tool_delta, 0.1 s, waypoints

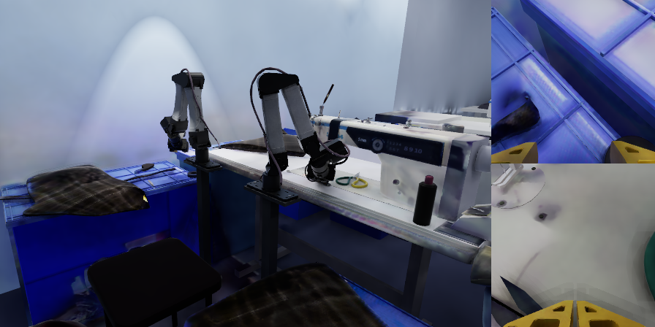R 308 391 1165, 31 58 75, 91 3 -41, 1. L -356 410 1677, 2 63 77, 100 1 -3, 39. Camera 410, 0 28 96, 100 -1 0

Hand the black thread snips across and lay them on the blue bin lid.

R502498485497498497503 L560600498475508516501
